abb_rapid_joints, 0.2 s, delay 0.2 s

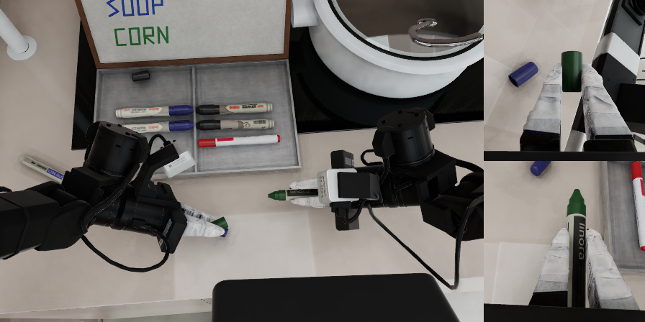R joints 31 104 -40 -22 39 -52, 267 -51 80, 10 84 -54, 98 1 20, 15. L joints -28 101 -41 -4 -49 8, 223 77 87, -8 -83 -56, -71 -35 61, 17. Camera 99 39 684, 35 -1 -94, -3 -100 0
T_ROB_R: MoveAbsJ [30.8,104.4,-39.8,-22.5,38.6,-51.9], vmax, fine, tool0;
T_ROB_R: g_MoveTo 15.3;
T_ROB_L: MoveAbsJ [-27.5,100.8,-40.6,-4.1,-48.9,8.4], vmax, fine, tool0;
T_ROB_L: g_MoveTo 16.9;

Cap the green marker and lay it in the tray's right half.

T_ROB_R: MoveAbsJ [35.6,108.1,-48.4,-13.9,41.0,-59.8], vmax, fine, tool0;
T_ROB_R: g_MoveTo 0.0;
T_ROB_L: MoveAbsJ [-21.2,107.1,-50.0,16.3,-58.5,25.8], vmax, fine, tool0;
T_ROB_L: g_MoveTo 0.0;
